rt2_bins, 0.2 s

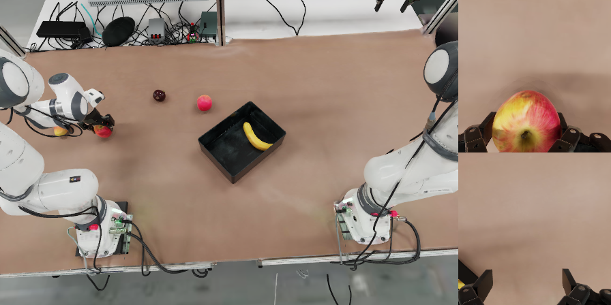R 579 -588 472, -5 2 -100, -6 -100 -1, 84. L 404 589 40, 0 -1 -100, 13 -99 1, 72. Camera -249 9 1076, 44 -1 -90, -4 -100 -1

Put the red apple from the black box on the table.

0 128 128 128 128 128 128 2 126 128 126 128 128 128 160
